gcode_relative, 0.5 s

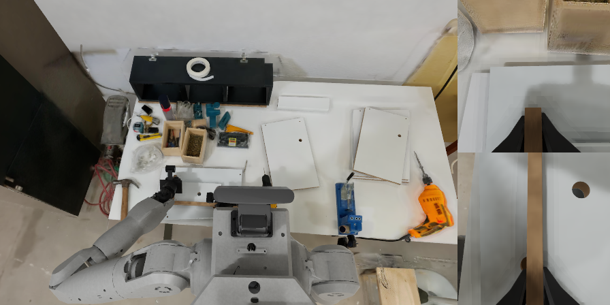R 298 122 65, 3 57 -82, 100 -3 1, 14. L 421 332 60, 68 -2 -73, -3 -100 0, 14. Camera -25 47 1440, 39 2 -92, 2 -100 -1

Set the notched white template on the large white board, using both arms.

T1 G91 G1 X1.8 Y0.5 Z1.7 A-0.2 B-0.5 C-0.2 S49.8
T2 G91 G1 X-0.6 Y-0.2 Z-1.8 A0.1 B-0.2 C-0.1 S50.2
